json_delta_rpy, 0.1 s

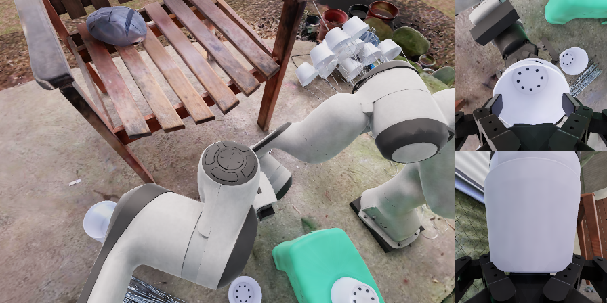R 118 129 278, -40 77 49, 88 47 -2, 64. L 136 104 366, 0 4 -100, -99 11 1, 79. Camera 18 156 969, 42 -22 -88, -45 -89 0

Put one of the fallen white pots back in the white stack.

{"left": {"position": {"x": 0.4, "y": -0.1, "z": -0.2}, "rotation": {"roll": 0.0, "pitch": -0.1, "yaw": 0.0}}}
